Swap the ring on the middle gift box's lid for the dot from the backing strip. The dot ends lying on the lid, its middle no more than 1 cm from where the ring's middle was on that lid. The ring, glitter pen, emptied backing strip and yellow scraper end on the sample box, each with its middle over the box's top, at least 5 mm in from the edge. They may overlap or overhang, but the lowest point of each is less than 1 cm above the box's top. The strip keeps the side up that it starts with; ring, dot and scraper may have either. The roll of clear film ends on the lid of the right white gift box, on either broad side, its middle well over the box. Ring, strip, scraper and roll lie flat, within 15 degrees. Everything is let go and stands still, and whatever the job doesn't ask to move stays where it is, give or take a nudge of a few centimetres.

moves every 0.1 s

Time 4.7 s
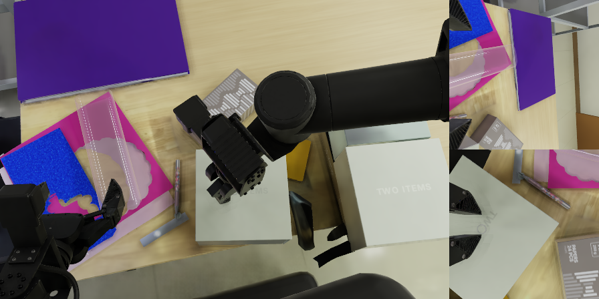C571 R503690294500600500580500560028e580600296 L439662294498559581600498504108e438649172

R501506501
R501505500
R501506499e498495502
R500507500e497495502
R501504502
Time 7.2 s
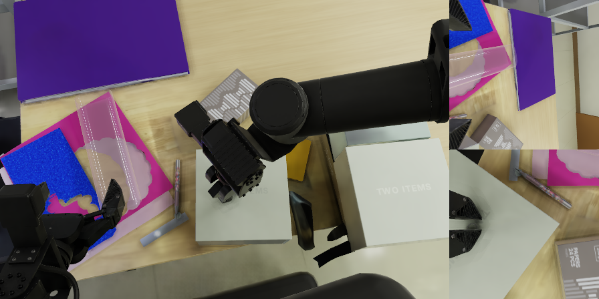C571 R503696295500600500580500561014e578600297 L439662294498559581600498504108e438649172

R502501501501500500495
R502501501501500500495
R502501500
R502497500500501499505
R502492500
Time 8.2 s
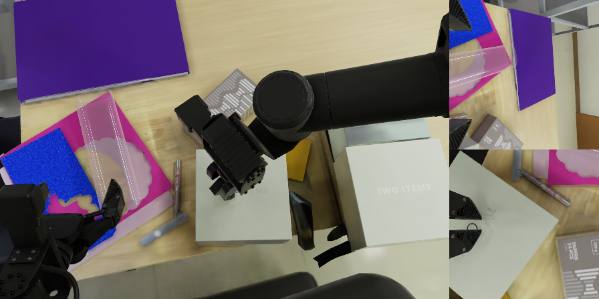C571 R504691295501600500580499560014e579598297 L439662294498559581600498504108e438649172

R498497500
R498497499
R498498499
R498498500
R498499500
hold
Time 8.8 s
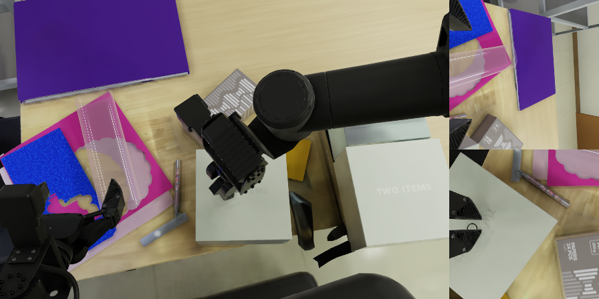C571 R504690295501600501580499560014e580597297 L439662294498559581600498504108e438649172

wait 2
R499490505501501501500
R499480510502503502500
R499483525504505502500
R498492535504506502500
R499497539504507502500
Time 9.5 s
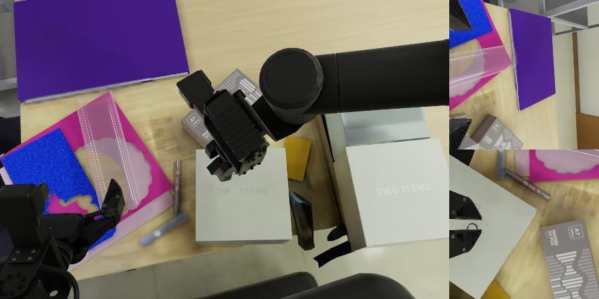C571 R503685305498600505584500554014e581595297 L439662294498559581600498504108e438649172

R499500539504506501500
R499503538504505501500
R498504538504505502500
R499502523502503501500
R499503523502503500500
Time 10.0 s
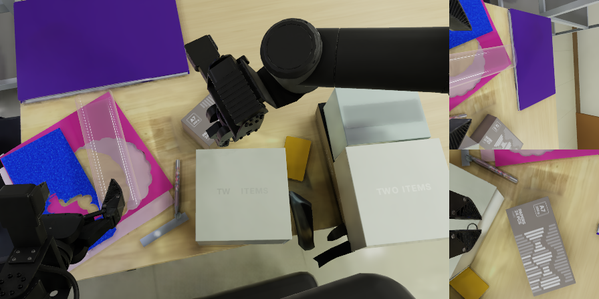C571 R502686321496599510588499547014e579594298 L439662294498559581600498504108e438649172

R497504530503504501500
R499505538504506501500
R499503523502503501500
R499507522502503501500
R498512528503505502500
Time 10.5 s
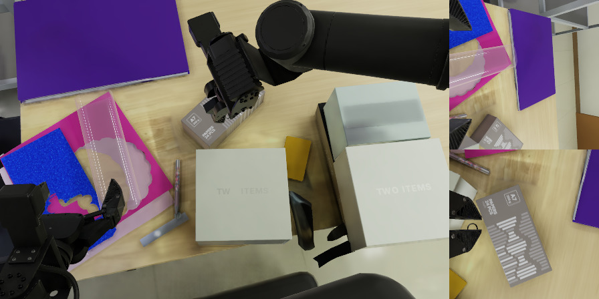C571 R500688336493598516592500540014e574595298 L439662294498559581600498504108e438649172

R500515534504506501500
R501511519502504500500
R501517513502504500500e493514498
R501524512502504501500e493518496
R500525510501504501500
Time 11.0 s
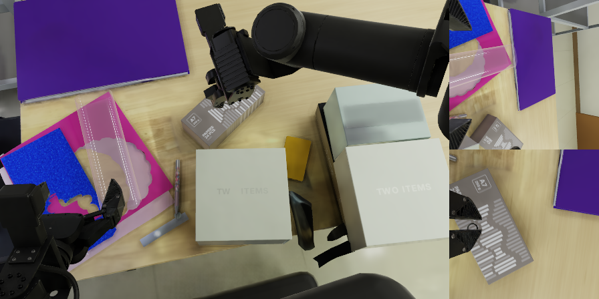C571 R500696346493597522594500533014e570600298 L439662294498559581600498504108e438649172

R500520509501503501500
R500515507
R502514504501502500500
R502512502
R502512500
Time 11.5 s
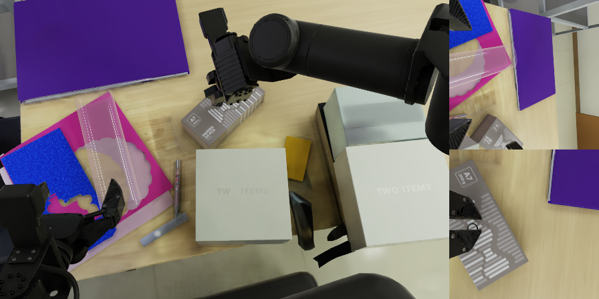C571 R499702350492597524595501530014e568603297 L439662294498559581600498504108e438649172

R502511501500501499500
R501510501
R501510501501501500500
R502510501
R502508499
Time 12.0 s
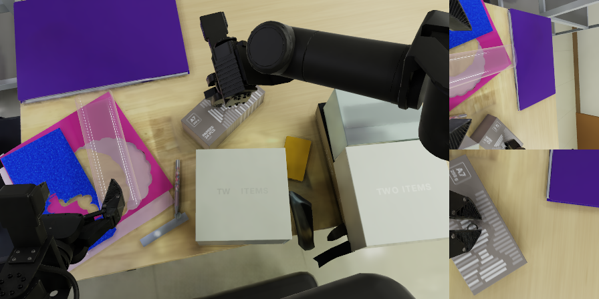C571 R499705351492596525596501528014e566605296 L439662294498559581600498504108e438649172

R503505499500501499514
R501503498500500500513
R500503498499500500511
R502502499
R502502499
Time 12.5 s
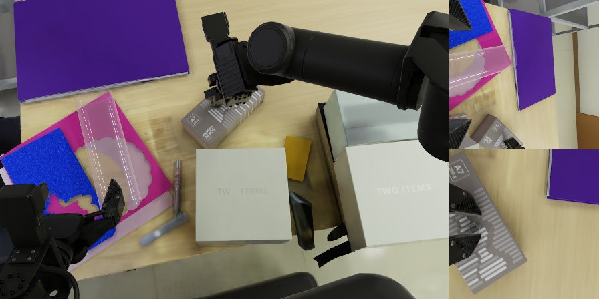C571 R500706351492597525596501527027e566605296 L439662294498559581600498504108e438649172

R500501498
hold
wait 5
R504491498499503500506
R508482495498505500506
R517480493497508500516
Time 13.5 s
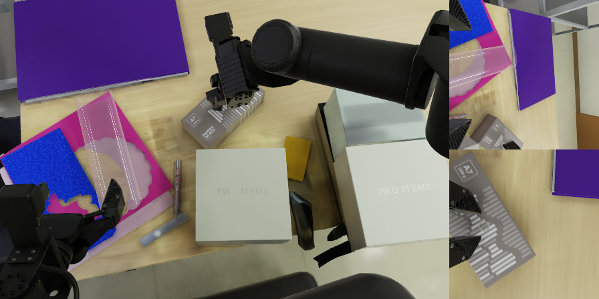C571 R503703348494597522597500523033e570604296 L439662294498559581600498504108e438649172

R526483490496509501513
R526489489497508501509
R528494488497508500513
R529497484497508500511
R531498485497508501508e533506488
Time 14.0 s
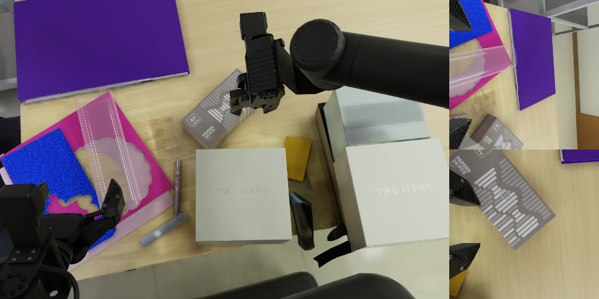C571 R517699341498599517600501509052e585603294 L439662294498559581600498504108e438649172

R531500484497507501513e532507486
R532501483496508501511
R530501484497508500508
R528508486497508500510
R527515484496509501508
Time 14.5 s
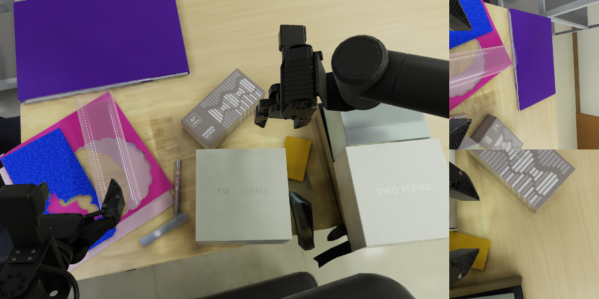C571 R531701333499599511600502496067e598605288 L439662294498559581600498504108e438649172

R526517484495510500506
R519520487495509500500
R512522491496508500500
R510522493497507500500
R507518494498506500500
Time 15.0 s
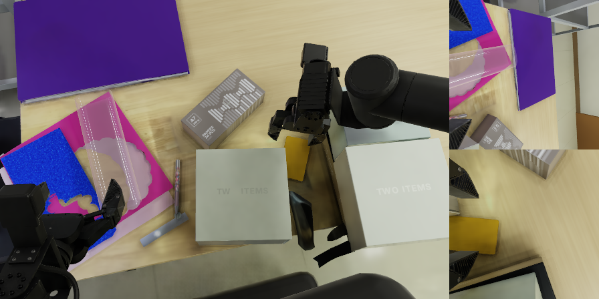C571 R539711328500600504598501482071e602609285 L439662294498559581600498504108e438649172

R504513495498504500500
R503511497499503500500
R502509498499503500500e499509496
R502508498e499509496
R501507499499502500500
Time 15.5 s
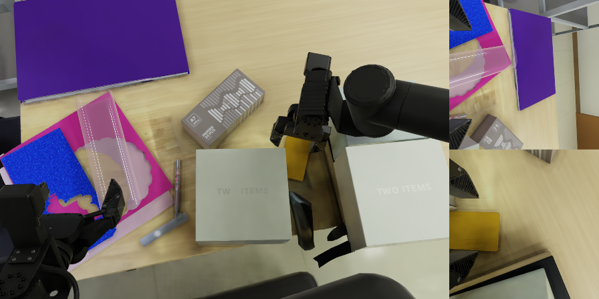C571 R541716326501600501597500477071e601612283 L439662294498559581600498504108e438649172

R501507500499503500500
R501506500
R500505501
R500502502
hold
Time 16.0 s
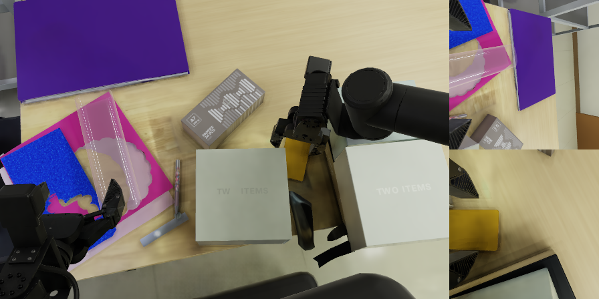C571 R541719325501600500597499475071e600614283 L439662294498559581600498504108e438649172

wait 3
R500502502500502500500
R501505501
R500507500
R500507500500501501500
R500507500
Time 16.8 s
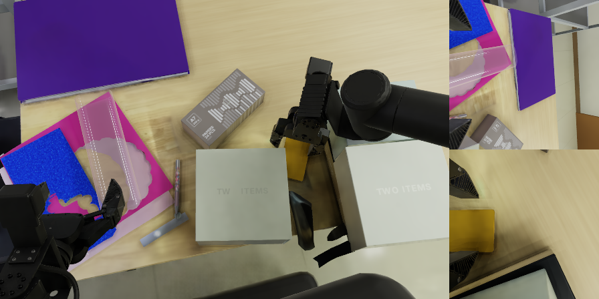C571 R541721326500600500596500473071e600614283 L439662294498559581600498504108e438649172

R501508499
R500506499
R500505498
R500504499
R500504499
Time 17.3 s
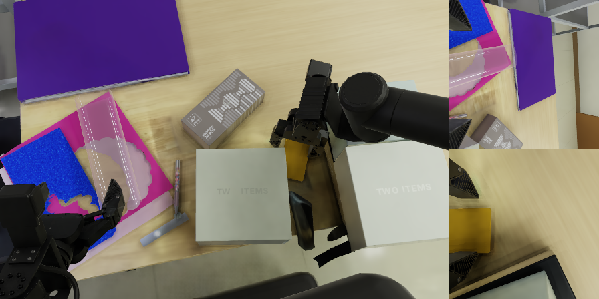C571 R541724326500600500596500472071e599615283 L439662294498559581600498504108e438649172

R500504499
R500504499
R500504499
R500500500
hold
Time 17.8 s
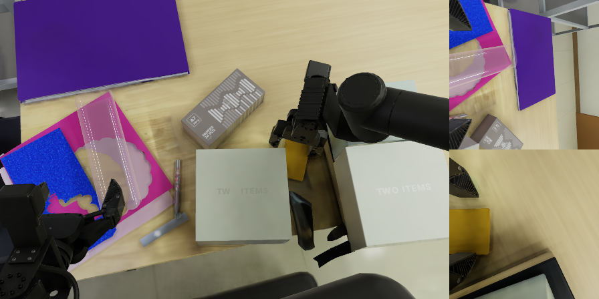C571 R541724326500600500596500472073e598616283 L439662294498559581600498504108e438649172

hold
hold
R500500500500500500486
R500499500500500500486
R500499499500500500479
R500500498500500500484
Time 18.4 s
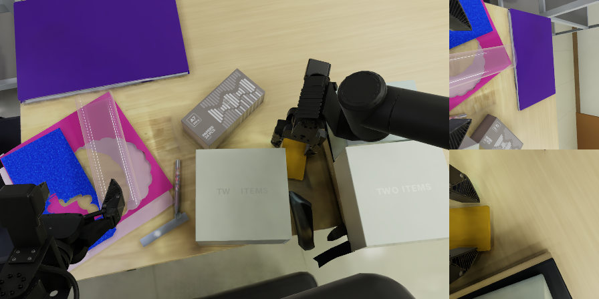C571 R541723327500600500596500472060e598615283 L439662294498559581600498504108e438649172

R501501498500500500489
R501501498500500500489
R501501498500494500489
R502501499499489500490
R504500501499486500490
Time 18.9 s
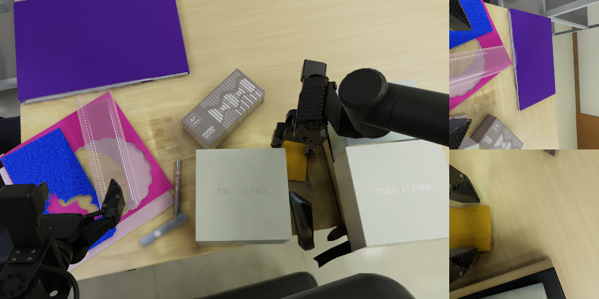C571 R541723326499600499599501483060e598614284 L439662294498559581600498504108e438649172

R505499503501484499490
R505495503501489499490
R502490502500495499490
R500483504
R499480503
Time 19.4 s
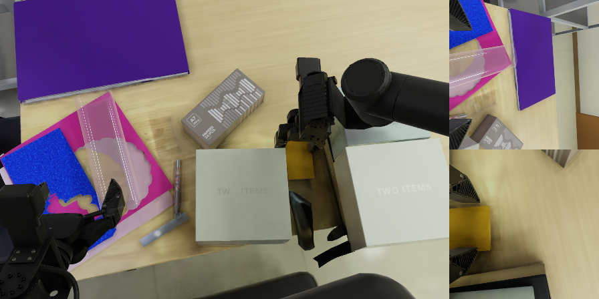C571 R542720326501600499600499496060e598612285 L439662294498559581600498504108e438649172

R499486503
R499493503
R499497502
R499497502
R499497503
R499497503
R500498502
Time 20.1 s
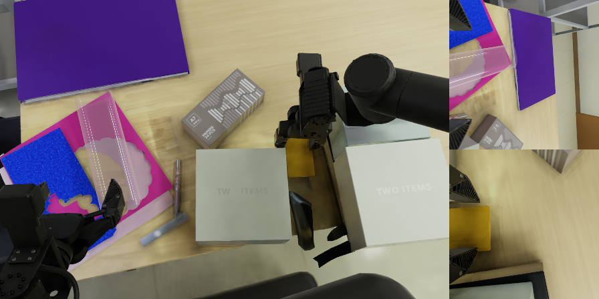C571 R542717326500600500600500496060e600610285 L439662294498559581600498504108e438649172

hold
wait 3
R500487498
R501475496
R500457495
R501446492
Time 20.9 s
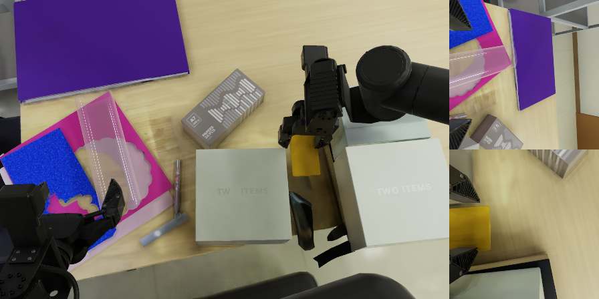C571 R543705324501600499600499496060e604606285 L439662294498559581600498504108e438649172

R494443503
R489445513502500501490
R483464524504500501490e491493509
R481484531505500501490
R479495531503500500490
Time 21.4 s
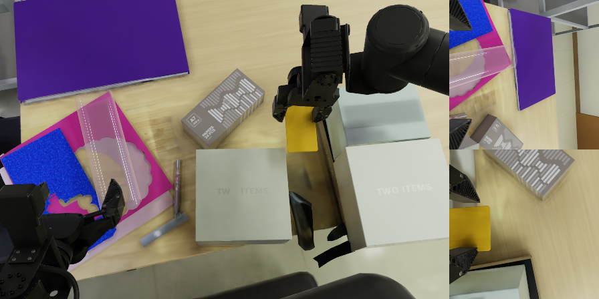C571 R536687333500600503600500495060e603601287 L439662294498559581600498504108e438649172

R485497521
R485498522502500500490
R484501527503500500490
R480500532504500500490
R486500521
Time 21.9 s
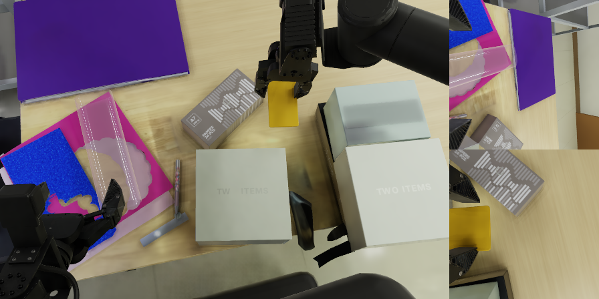C571 R528686346500600508600501495060e591601293 L439662294498559581600498504108e438649172

R486504521502500499490
R483508526502500499490e468497511
R479508530503500500490e461497511
R487505521
R490514514503500499490
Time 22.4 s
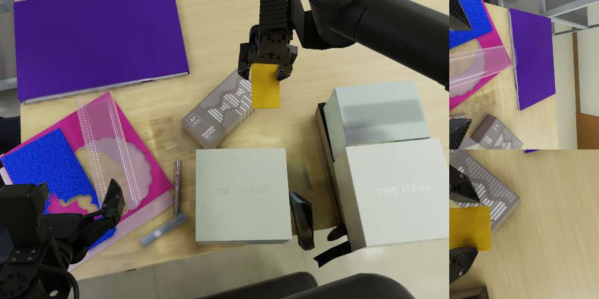C571 R520689357500599513600501494060e577601297 L439662294498559581600498504108e438649172

R489522512505500499490
R488525508504500499490
R491522505503500499490
R494516504
R496514500501500499490
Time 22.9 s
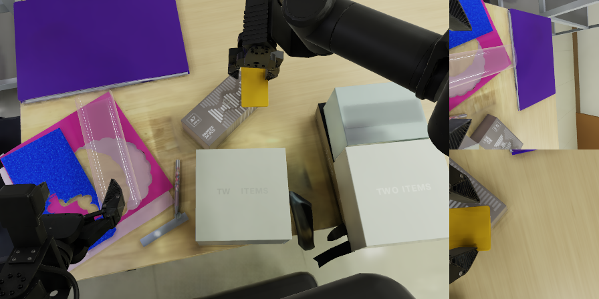C571 R516697362500598519600501493060e570604297 L439662294498559581600498504108e438649172

R498513499502500499490
R498513498
R497512497
R498511498501500500490
R499511498
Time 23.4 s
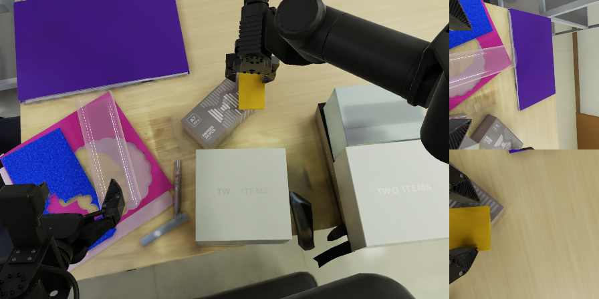C571 R514701362500598522600501493060e568606296 L439662294498559581600498504108e438649172

R499511497
R500509499501500499490
R499506498500500499514
R499504497500500499510
R499502498500500500508
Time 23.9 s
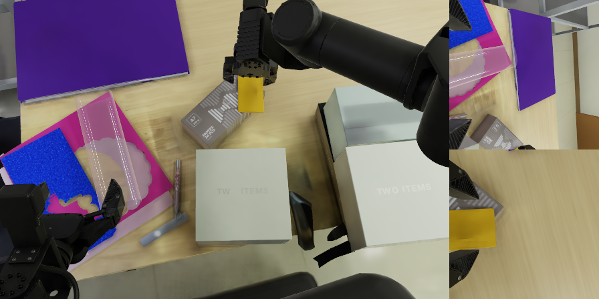C571 R514703362501597523600501492069e568607296 L439662294498559581600498504108e438649172

R500503498
R501503498
R501502499
hold
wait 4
R503490500502498500500 L500511503500498500500
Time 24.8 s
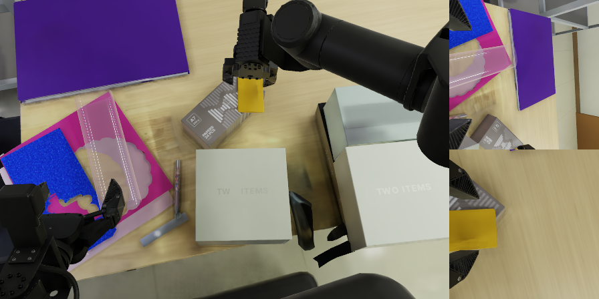C571 R514704362501597523600501493069e569607295 L438663294497559581600498505108e438649172

R506480501504497500500 L500523507500497500500
R511471505507497500506 L502535507499496500500e488490486
R511466507508496501506 L502538507499494500500e491492489
R512466506508496501505 L503541506499494500500
R516467508508496501512 L504540507499494500500
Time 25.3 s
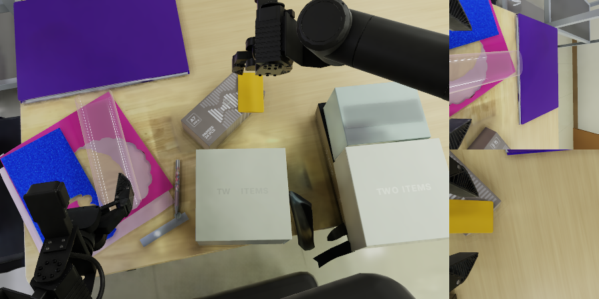C571 R520691363499594534600501500076e583603295 L437678299488558581599499515108e436647167

R519470509509496501510 L503540508499494500500
R522470510509496501508e532494490 L503538509500494500500
R512481505505498501500e520498493 L502524505499497500500
R515485505505498501512 L502524505499497500500e499503507
R521483507507496501512 L498529510501494500500e501505510
